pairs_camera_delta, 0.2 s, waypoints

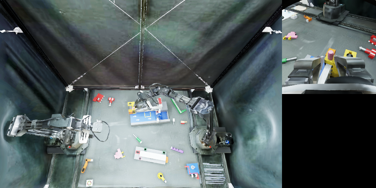R -40 99 1153, -79 57 24, -48 -80 35, 20. L -283 232 952, 27 42 87, 0 -90 44, 29. Camera 1219, 3 -43 -90

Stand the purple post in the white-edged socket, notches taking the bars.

R: position x=+26 y=-27 z=-21 rotation rx=-0.3 ry=+0.1 rz=+0.6 grip=+1 | L: position x=+0 y=+0 z=+0 rotation rx=+0.0 ry=-0.1 rz=+0.1 grip=-1
